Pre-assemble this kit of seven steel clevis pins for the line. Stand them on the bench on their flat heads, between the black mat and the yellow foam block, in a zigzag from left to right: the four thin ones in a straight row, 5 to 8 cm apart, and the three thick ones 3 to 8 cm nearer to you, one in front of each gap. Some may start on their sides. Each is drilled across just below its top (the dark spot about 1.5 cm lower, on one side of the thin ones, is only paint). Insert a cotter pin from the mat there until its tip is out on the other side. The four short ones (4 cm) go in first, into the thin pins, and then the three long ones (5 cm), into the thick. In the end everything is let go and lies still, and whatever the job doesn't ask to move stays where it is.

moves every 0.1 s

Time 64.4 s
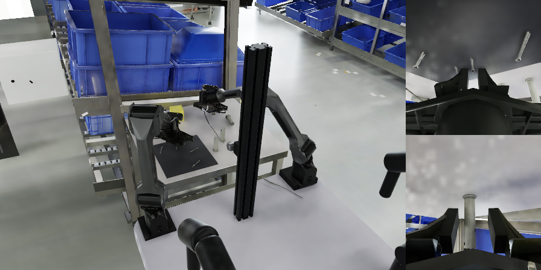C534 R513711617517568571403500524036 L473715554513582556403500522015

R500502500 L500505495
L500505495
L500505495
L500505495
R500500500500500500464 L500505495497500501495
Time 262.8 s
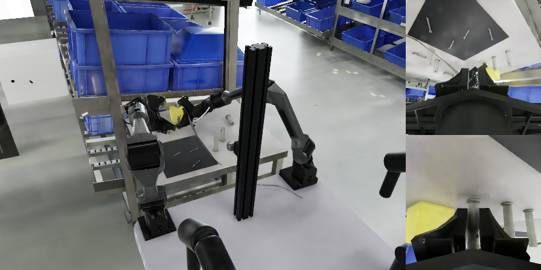C534 R471711584439570537449502414013 L461678521524578558408500538015

R504496495
R504496495
R504496495
R504495496
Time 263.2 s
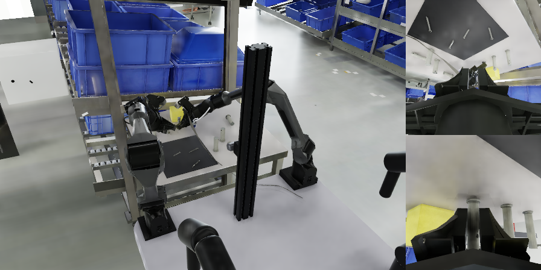C534 R471712584439570537449501414013 L461677522524578558408500538015

R503494497
R501494498
R501497499
hold
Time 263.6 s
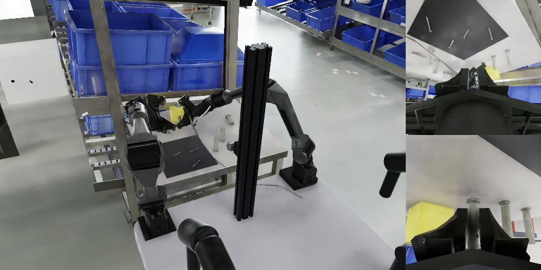C534 R472711583439571536449500414013 L461677522524578558408500538015

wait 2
R500501500
R500502500
R499504500
R499506500
R499508500
R499509500
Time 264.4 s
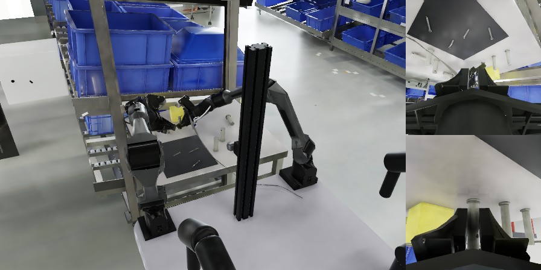C534 R472711583439571536449500414013 L461677522524578558408500538015

R499509501
R499509501
R499509501501501500519
R499508501501501500519
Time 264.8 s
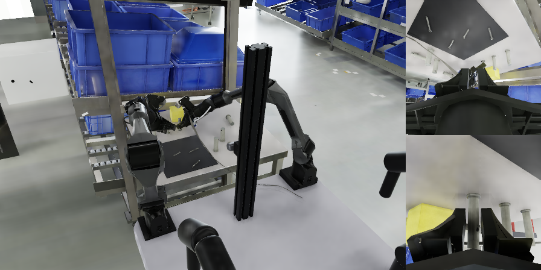C534 R472711583439570537448500414024 L461677522524578558408500538015

R499507500500501500513
R499509498
R499509498
R499508498
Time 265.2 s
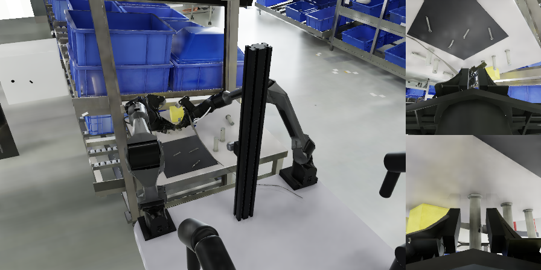C534 R472712584439570537448500415030 L461677522524578558408500538015

R500506498
R500503498
R504497497
R507492496
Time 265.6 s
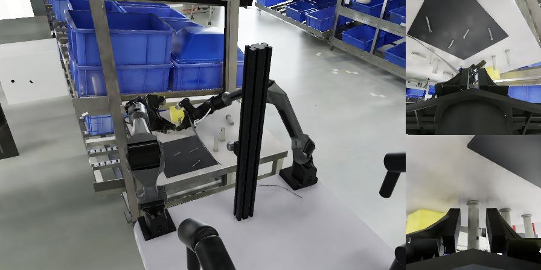C534 R473714583440571537448501414030 L461677522524578558408500538015

R512481491502498499500
R515468486505496499500
R518457478510490497500
R521453471513485495500
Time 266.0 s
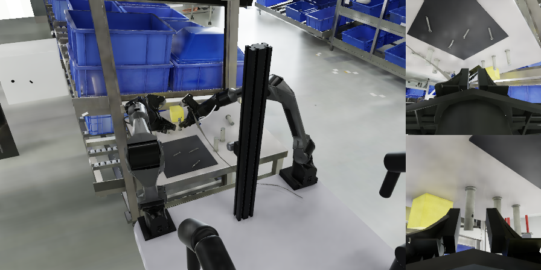C534 R477706579439570538452505412030 L461677522524578558408500538015

R523455465519479490500
R525459462523476487500
R527470463525474484500
R529480465526474481500
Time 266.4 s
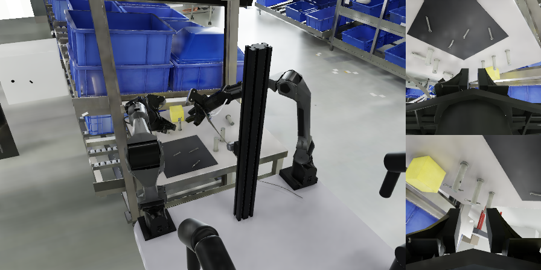C534 R483690566436567538477530407030 L461677522524578558408500538015

R531490469526474479500
R533497472526475478500
R534503476526476477500
R535506479526476476500
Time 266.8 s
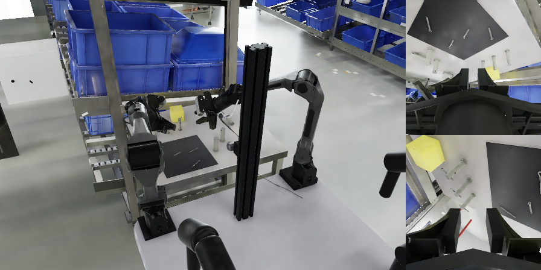C534 R494684554439569539518560422030 L461677522524578558408500538015

R536508483527477476500
R537510486527477476500
R538511489527477475500
R538511492528478474500
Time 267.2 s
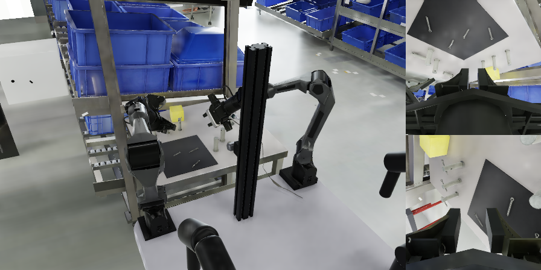C534 R504684548441569543550573453030 L461677522524578558408500538015

R538513495529479474500
R538514498529479473500
R536518502529480472500
R535521505529481470500
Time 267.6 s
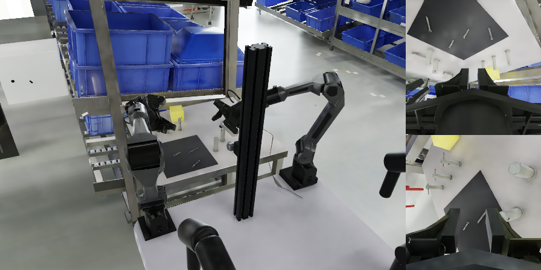C534 R514684544443567548573568492030 L461677522524578558408500538015

R534529507529482468500
R533534509528482466500
R531540511527483464500
R530543513526484462500
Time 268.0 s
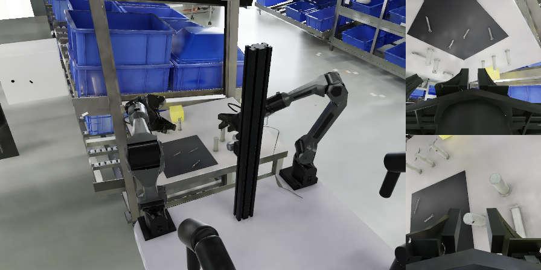C534 R521692542449568552586545526030 L461677522524578558408500538015

R528543514524486463500
R526543515522488464500
R524535516518493470500
R522528517515496475500
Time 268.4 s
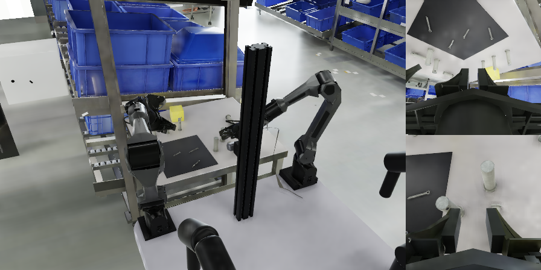C534 R524702541456572554587518547030 L461677522524578558408500538015

R520519517513500481500
R518513517511502485500
R518510518510504487500
R518509518509504487500
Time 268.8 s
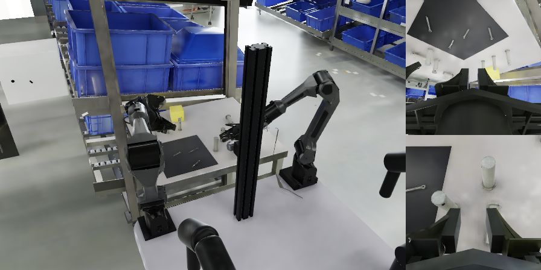C534 R525704541457572554586514550030 L461677522524578558408500538015

R518509518509504488500
R518509518509505488500
R516507517508505490500
R514503514507505492500
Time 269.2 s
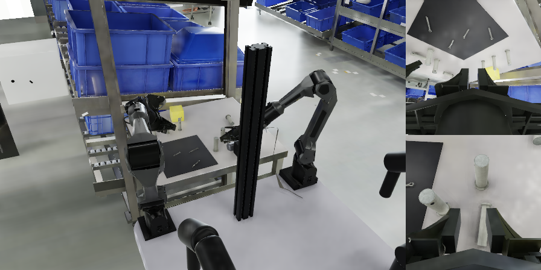C534 R527707543462573558587505550030 L461677522524578558408500538015

R511500511505504495500
R508499507503503497500
R504499504502502499500
R502500502
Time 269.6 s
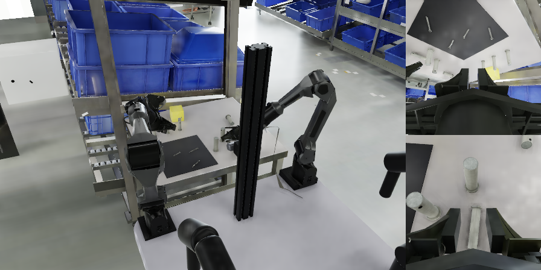C534 R529706545466572561588501548030 L461677522524578558408500538015

hold
hold
hold
hold
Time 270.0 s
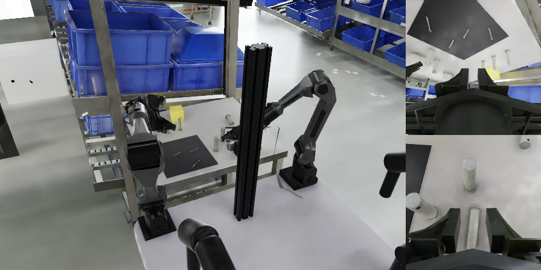C534 R529707545467571561588501547030 L461677522524578558408500538015

R500503500
R500507500
R499515500
R498521500
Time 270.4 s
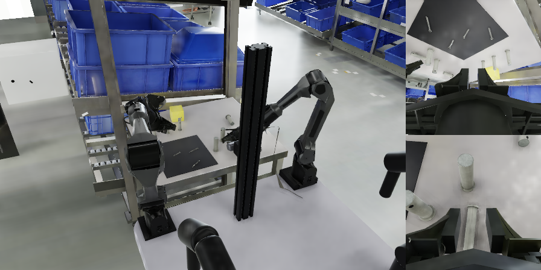C534 R530710546468571562588499547030 L461677522524578558408500538015

R497522499
R498521498
R499514498
R499509499
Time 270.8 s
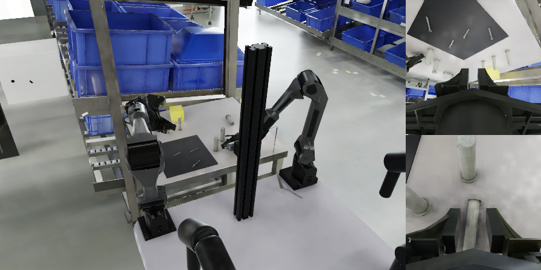C534 R529716545467571562588500547030 L461677522524578558408500538015

R499504500
hold
hold
hold
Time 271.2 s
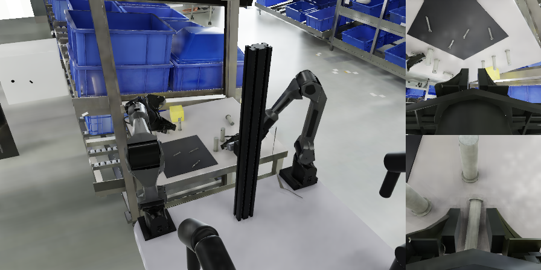C534 R529716545466571562588500548030 L461677522524578558408500538015

hold
R502501500
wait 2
R501501500499501500469
R501501500499501500469
R500501498499500500485
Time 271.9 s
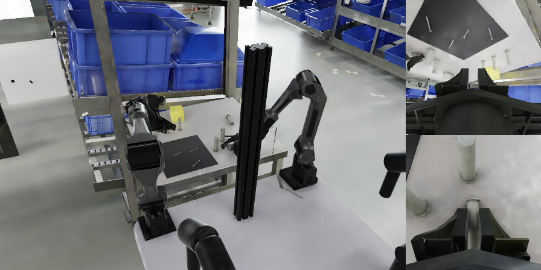C534 R529716546467571562588500547013 L461677522524578558408500538015

R500501498499500500488
R500501498499500500488
R500501498499500500488
R500500498
hold
R500493499
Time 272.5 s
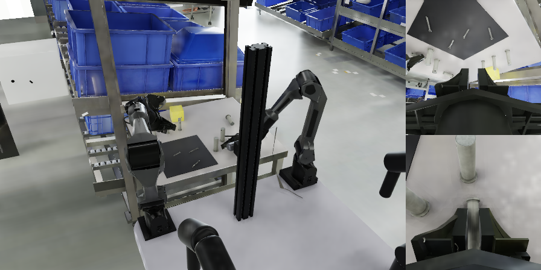C534 R529716546467572562588500547013 L461677522524578558408500538015

R499487500500500500490
R497474501501500501490
R494460504502501503490
R492448506501503508490
